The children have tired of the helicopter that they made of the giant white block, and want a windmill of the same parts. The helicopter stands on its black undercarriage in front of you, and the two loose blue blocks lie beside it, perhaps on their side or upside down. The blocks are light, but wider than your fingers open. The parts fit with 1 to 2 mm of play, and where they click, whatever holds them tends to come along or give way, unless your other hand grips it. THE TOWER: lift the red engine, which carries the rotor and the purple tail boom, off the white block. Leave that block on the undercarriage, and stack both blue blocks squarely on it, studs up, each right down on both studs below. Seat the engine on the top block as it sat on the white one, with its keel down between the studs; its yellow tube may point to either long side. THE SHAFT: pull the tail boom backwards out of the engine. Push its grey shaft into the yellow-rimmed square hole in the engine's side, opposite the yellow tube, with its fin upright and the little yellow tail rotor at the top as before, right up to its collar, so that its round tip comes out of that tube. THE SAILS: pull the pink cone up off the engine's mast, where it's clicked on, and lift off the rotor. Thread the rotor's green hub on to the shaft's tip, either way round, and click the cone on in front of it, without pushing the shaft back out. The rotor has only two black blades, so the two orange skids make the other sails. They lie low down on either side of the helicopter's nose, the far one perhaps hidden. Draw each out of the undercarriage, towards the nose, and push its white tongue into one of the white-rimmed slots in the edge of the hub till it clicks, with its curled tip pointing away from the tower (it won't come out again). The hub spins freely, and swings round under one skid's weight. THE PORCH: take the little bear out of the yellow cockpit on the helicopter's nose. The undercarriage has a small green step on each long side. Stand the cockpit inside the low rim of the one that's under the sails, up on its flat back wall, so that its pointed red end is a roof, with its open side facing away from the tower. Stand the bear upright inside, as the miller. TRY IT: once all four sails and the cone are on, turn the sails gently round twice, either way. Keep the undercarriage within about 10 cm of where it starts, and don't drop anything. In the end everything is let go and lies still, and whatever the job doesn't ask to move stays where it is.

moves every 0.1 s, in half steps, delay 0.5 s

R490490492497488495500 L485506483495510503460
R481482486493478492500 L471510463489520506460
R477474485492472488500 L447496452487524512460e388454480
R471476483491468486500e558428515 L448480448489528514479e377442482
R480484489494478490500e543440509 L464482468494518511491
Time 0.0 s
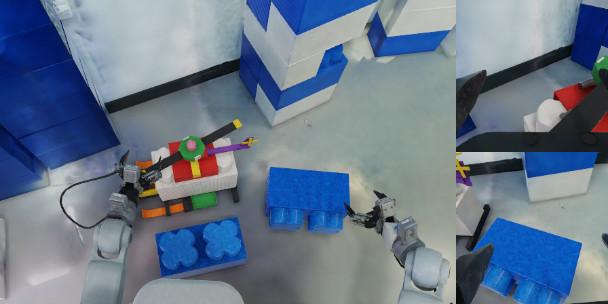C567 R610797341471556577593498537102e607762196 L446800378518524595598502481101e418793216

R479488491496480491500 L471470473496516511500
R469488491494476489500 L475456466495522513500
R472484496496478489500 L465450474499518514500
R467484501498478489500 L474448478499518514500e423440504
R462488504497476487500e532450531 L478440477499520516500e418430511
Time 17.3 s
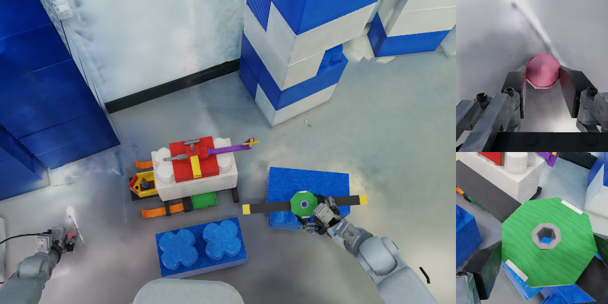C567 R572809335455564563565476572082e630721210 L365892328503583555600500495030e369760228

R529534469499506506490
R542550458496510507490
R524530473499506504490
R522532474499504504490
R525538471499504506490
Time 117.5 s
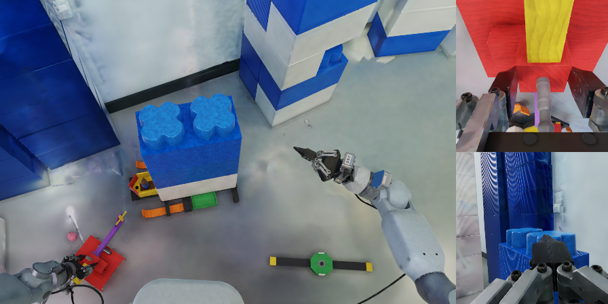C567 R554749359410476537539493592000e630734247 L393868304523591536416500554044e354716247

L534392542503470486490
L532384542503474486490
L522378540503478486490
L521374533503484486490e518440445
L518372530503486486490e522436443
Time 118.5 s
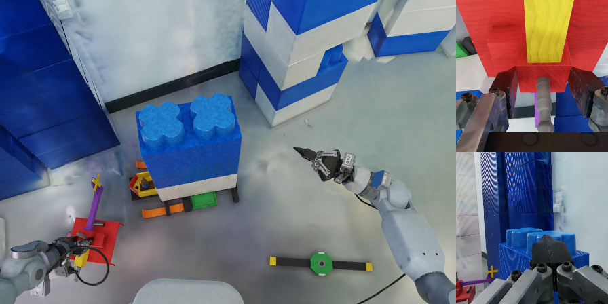C567 R554749359410476537539493592000e630734247 L400820316520588544402516512044e358692222

L520374523503486495490e538444467
L519380516501486496490
L526380522502486498490
L527382526502484498490e537442490
L534382532502484500490e544424505
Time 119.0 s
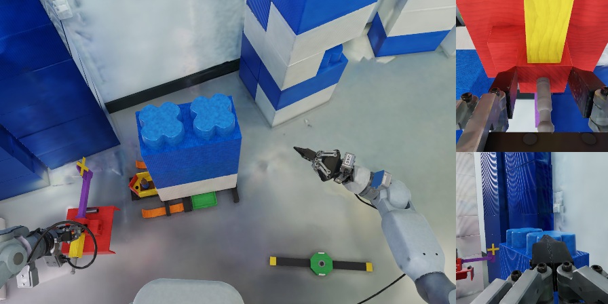C567 R554749359410476537539493592000e630734247 L404787319524586545404528497044e366680207

L534390532501482504490
L543394538501484504490
L548398543501484504490
L552402552503486507490
L557408557502486509490
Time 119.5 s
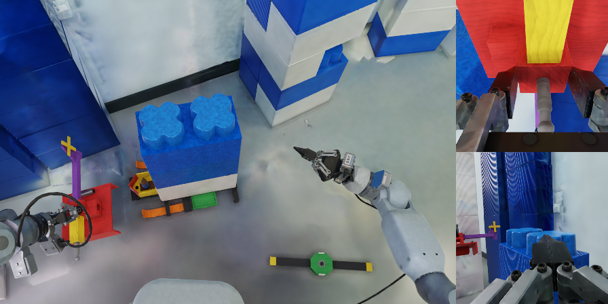C567 R554749359410476537539493592000e630734247 L412758324520586547407532480044e375666205

L566420563500488510490
L571430571500490510490
L564448565500496510490
L555464557500498510490
L552472552500498508490e548468564
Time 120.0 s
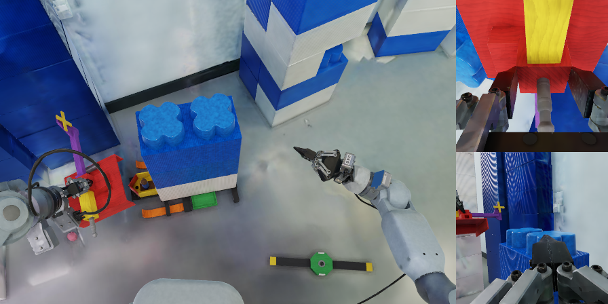C567 R554749359410476537539493592000e630734247 L425735334511587548411530466044e389647215

L535478538e526484542
L537484539501502504490
L543486546500500508490
L556484555500502508490
L539488539e522492550
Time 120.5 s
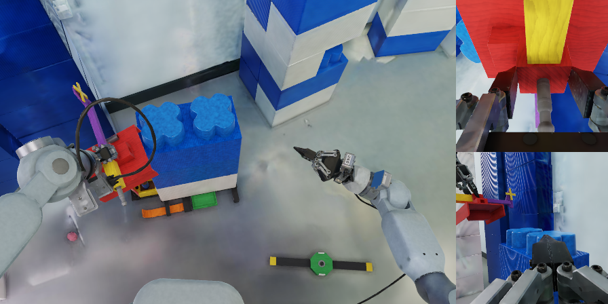C567 R554749359410476537539493592000e630734247 L439726346503588547411523461044e404633230

L536494541499504506490e513500554
L545498547498504508490
L557496557500506508490
L539496539501504506490e511506555
L537500539499506506490e499512561
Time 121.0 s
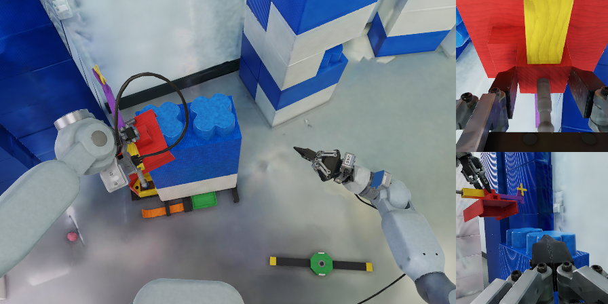C567 R554749359410476537539493592000e630734247 L449724356499589546409519462044e414629243

L549504547499508506490
L559506558500510508490
L538502541501506506490e508516557
L534506540499506506490e497524563
L544510544499508504490
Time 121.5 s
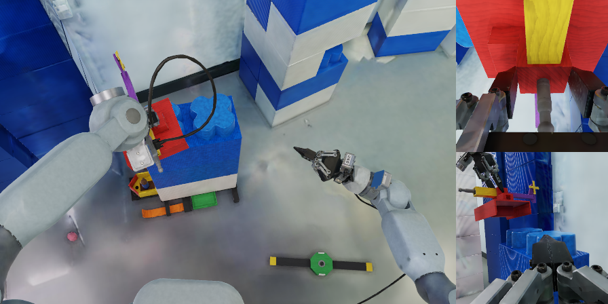C567 R554749359410476537539493592000e630734247 L458725366495590544407512465044e419629258

L551512546499510506490
L539508539499508506490e510526557
L529504535501506504490e494530554
L529504529500506502490
L524504522
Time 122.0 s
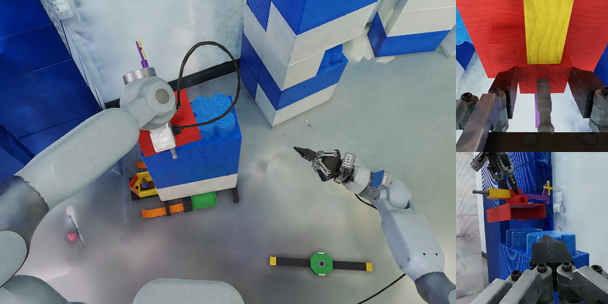C567 R554749359410476537539493592000e630734247 L469728376493590543404506472044e423633273

L516502520502504502490e495520532
L513500517e485524532
L515500514500502500490
L516498512
L512498513502504502490
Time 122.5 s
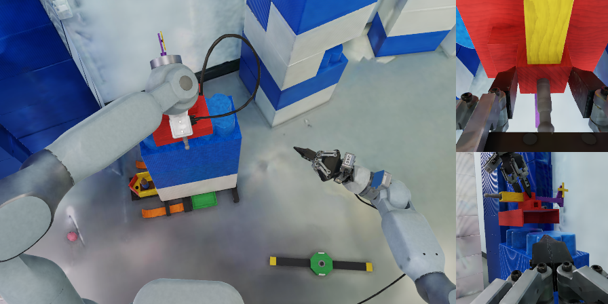C567 R554749359410476537539493592000e630734247 L477730384491590542403501477044e426639285

L512500513e488522526
L508498510e485520523
L507498504
L503494503
L501494504
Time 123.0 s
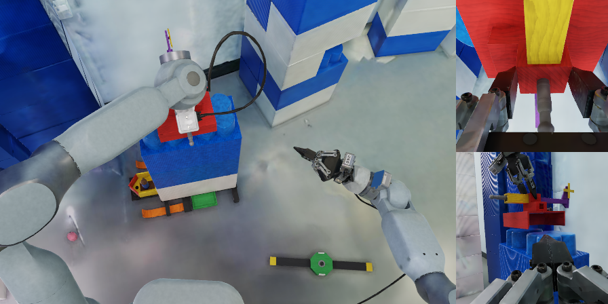C567 R554749359410476537539493592000e630734247 L479732387491590542402500480044e426642290

L499494504
L500494502
L500496502
hold
hold
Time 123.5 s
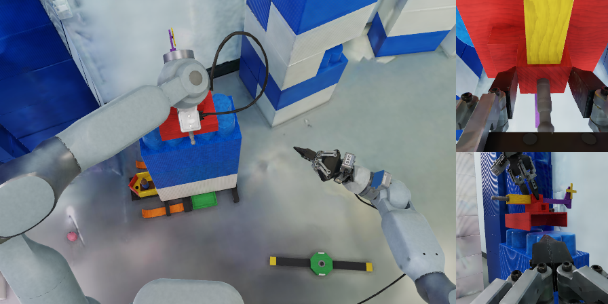C567 R554749359410476537539493592000e630734247 L480732387492590542402500480044e425644292

hold
L500504500
L502512500
L502524500500502502490
L500532498e485522521
L501536496e480526524
L503540495
L505526495
L501524496
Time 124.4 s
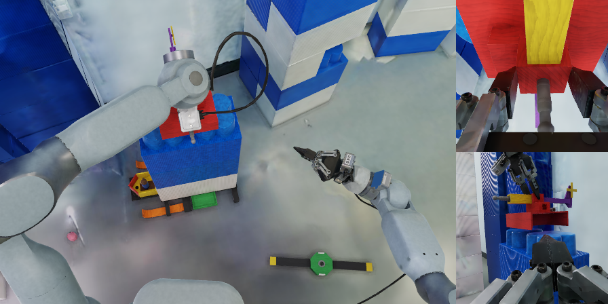C567 R554749359410476537539493592000e630734247 L480733388491590543402500480044e424645293

L500524498e487518514
L499528496e486522517
L501524494
L503516497
L502514498
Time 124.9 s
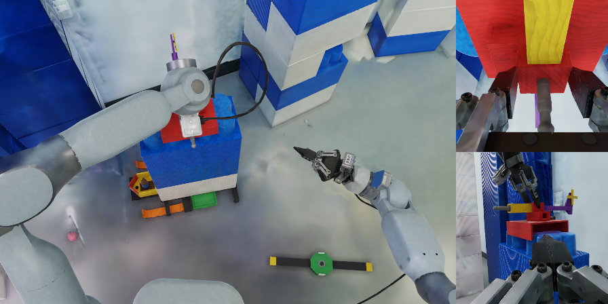C567 R554749359410476537539493592000e630734247 L480739388491590543402500481044e422649296

L502518498
L501522496e489518514
L501518496e487518514
L503510495
L505504497
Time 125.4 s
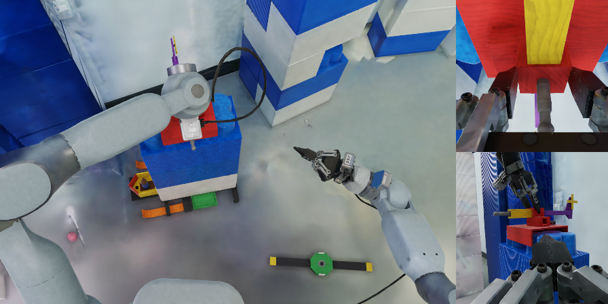C567 R554749359410476537539493592000e630734247 L480743388491590543402499481044e420651299

L500504498
L500504498
L500504498
hold
hold
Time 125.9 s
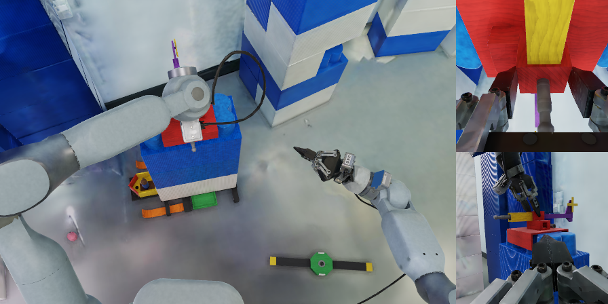C567 R554749359410476537539493592000e630734247 L480745388491590543402499481044e419653300

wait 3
L500500500500500500527
L500500500500500500527
L500500500500500500521
L500502500500500500506
L500502500
L500502498
L500502498
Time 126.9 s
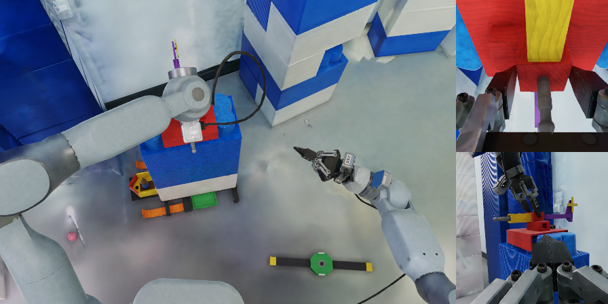C567 R554749359410476537539493592000e630734247 L480745388491590543402499481064e419653300

L501476486
L504450474
L508422461500498498500
L510414453
L503428449493492492473
L497450448488486489473
L486476450485478484480e489478465
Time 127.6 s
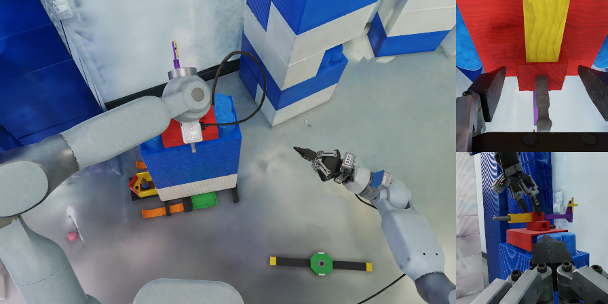C567 R554749359410476537539493592000e630734247 L480741385491590543402499481069e418652298

L484490450483474482494e487478464
L471502453483470484500
L470512450481470484500
L470518449480470481500
L470522449481470482500e471490465
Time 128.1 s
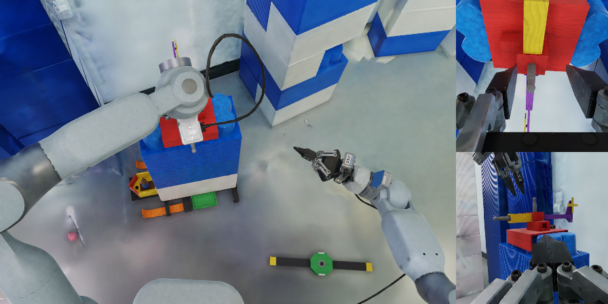C567 R554749359410476537539493592000e630734247 L481727372495594534405505471043e414646290

L468528450483470482500e474488460
L461532453483470484500
L459542452483468484500
L461548453485468484500
L461552453487470485500e451514469
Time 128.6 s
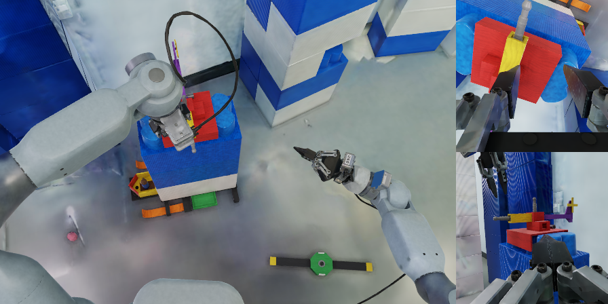C567 R554749359410476537539493592000e630734247 L475730359505598517418514445042e406645284

L460556459487470485500e451516469
L469540471490480492500
L471544473491480492500
L469550475494474489500
L467550472494478490500
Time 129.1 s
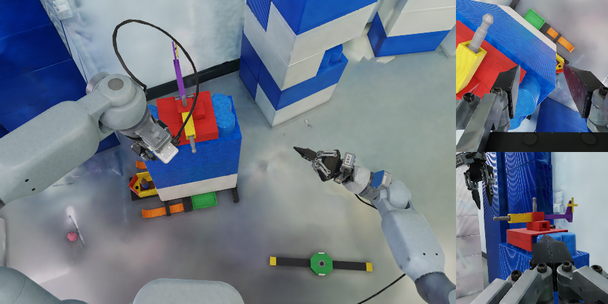C567 R554749359410476537539493592000e630734247 L466740348517598508439517423042e395648277

L469550473494478490500
L466556476496474489500
L466556476494476490500
L466556478495478493500
L465560484498474491500
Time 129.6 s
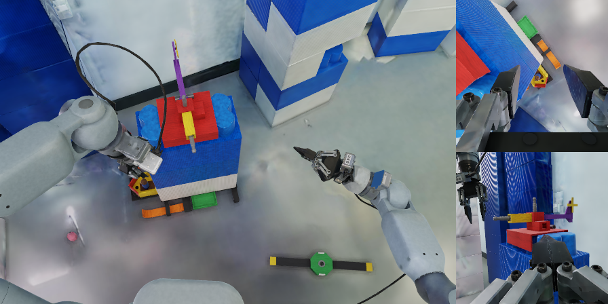C567 R554749359410476537539493592000e630734247 L457752341525597507460517410042e383654270

L467560483498476491500
L467560485500476492500
L464560488500474492500
L468558485498476491500
L470558489500476492500
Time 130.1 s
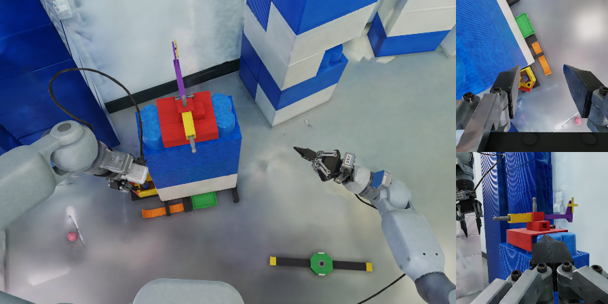C567 R554749359410476537539493592000e630734247 L450764338530595511481517403042e373663264

L469562493502474490500
L473554492502476492500
L475554495502476492500e486530472
L471560500504472491500e487526473
L473554494499476494500
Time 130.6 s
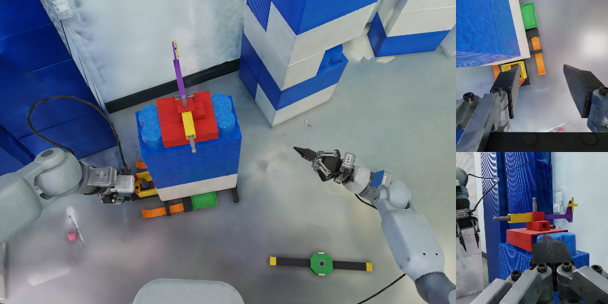C567 R554749359410476537539493592000e630734247 L440780336534592521507520402042e363678256

L477554495500476492500
L472558506504472491500
L480552496500478492500e497508493
L482550500502476492500e500504502
L473560511504470493500
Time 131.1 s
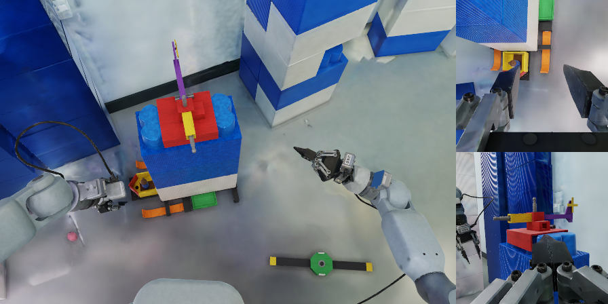C567 R554749359410476537539493592000e630734247 L434793336534589530528521406042e358688250

L482554496500478492500
L483552504502476492500
L478560516504468491500
L487552503500478492500
L488552508500478492500
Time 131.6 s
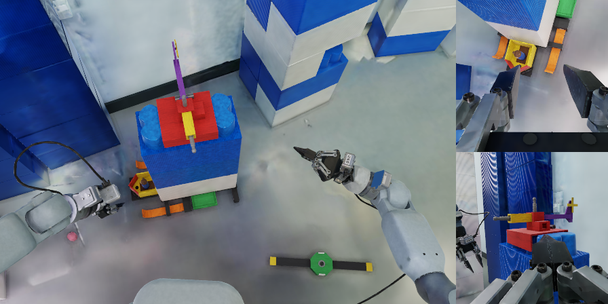C567 R554749359410476537539493592000e630734247 L428806339532585543552522417042e356696247

L485558521504470491500
L490550510500476492500
L494552511500478492500
L493558525504470491500
L497552516502476492500
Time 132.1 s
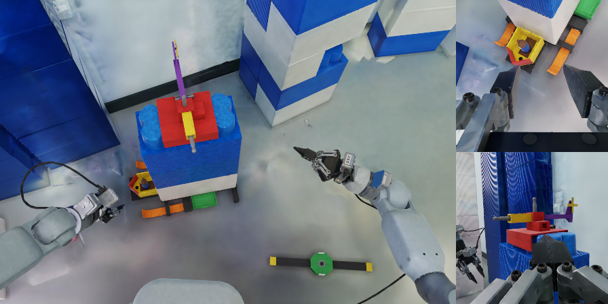C567 R554749359410476537539493592000e630734247 L424817343528581552568521430042e354710244

L500552520500478492500
L499558533502474492500
L501558523500476492500
L505554526498478491500e529568508
L507560532498476491500e535572518
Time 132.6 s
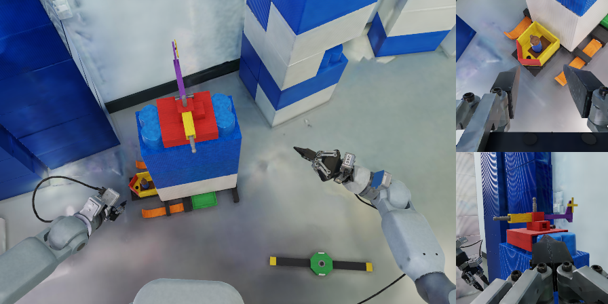C567 R554749359410476537539493592000e630734247 L423830347521578559584516448042e357732240

L514564532500476492500
L516564532498476491500
L516562532495478493500
L514554530497482493500e538548531
L511544523497486495500e524528530
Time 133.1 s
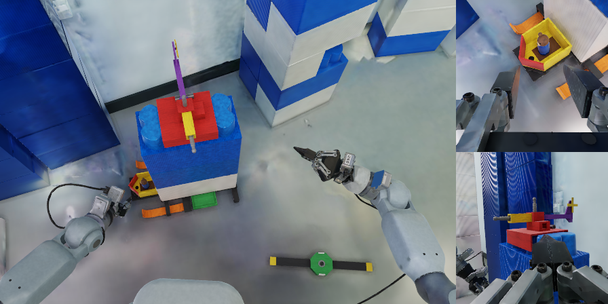C567 R554749359410476537539493592000e630734247 L424843355514576563594510467042e364752240

L508538518497490497500
L513530515497492497500
L508526512498492498500
L506520510498494498500
L505518507e502498521
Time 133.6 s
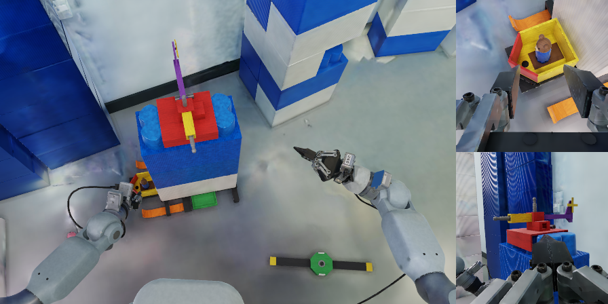C567 R554749359410476537539493592000e630734247 L428857362507577564599504484042e375768244

L505516505498496498500e499496522
L503514505
L505516505498496500500
L507514506
L503510503
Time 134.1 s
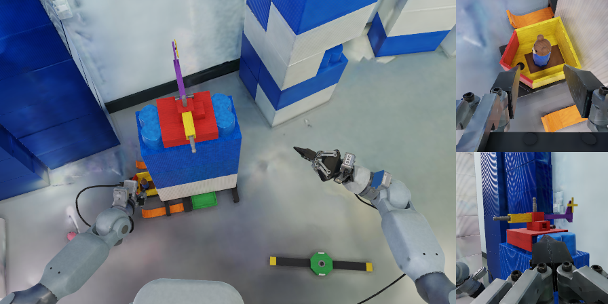C567 R554749359410476537539493592000e630734247 L431862366506577563599501490042e379773248

L500506500e496494507
Le496494507
hold
L498502498
L498502498
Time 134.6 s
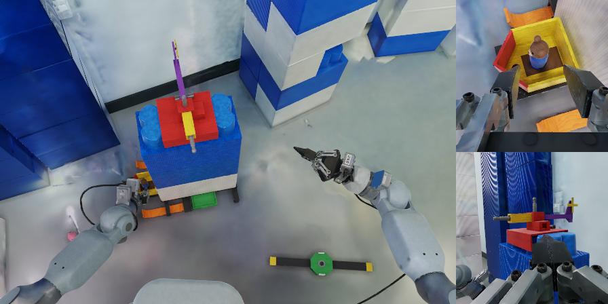C567 R554749359410476537539493592000e630734247 L432865367504578563600501492042e380773251

L498502498
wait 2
L499524514500498500500
L500540527
L503536523
L499528522498498500500
L499524522
L504522519
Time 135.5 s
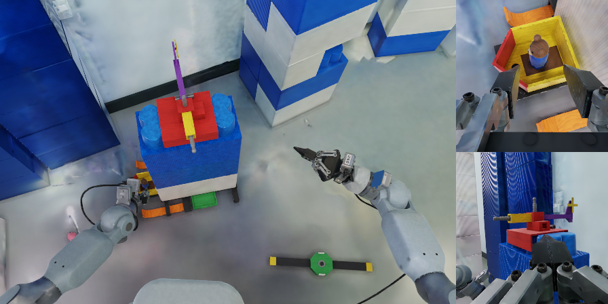C567 R554749359410476537539493592000e630734247 L432868369504578563600501493042e382774253

L501520515
L503516513
L502508509e499496512
L502506509e499496512
L500508508
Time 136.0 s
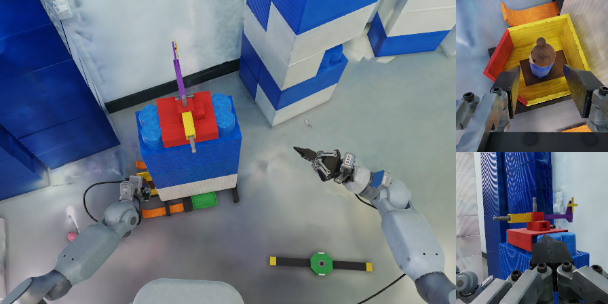C567 R554749359410476537539493592000e630734247 L432875374503578562600501494042e386777257

L502510511
L506512511
L504506509
L503502505502500498470
L503498503502500498470
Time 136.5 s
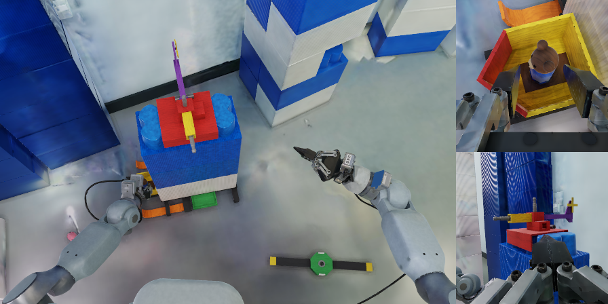C567 R554749359410476537539493592000e630734247 L431877376503578562600501494042e387777260

L504500499500502500478
L502502498500502500487
L502502498500502500487
L502502498500500500487
hold
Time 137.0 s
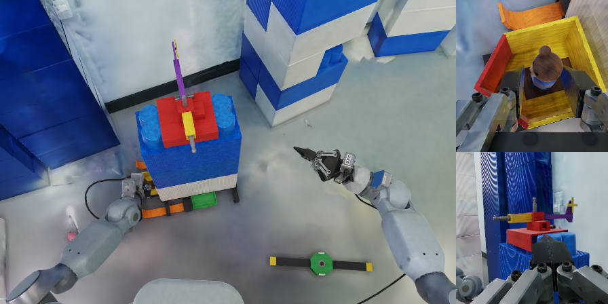C567 R554749359410476537539493592000e630734247 L432878377504578563600500494026e389778261

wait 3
L500486498
L500472498
L498446500
L497428503
L490422488505500497490
L484422472507500495490
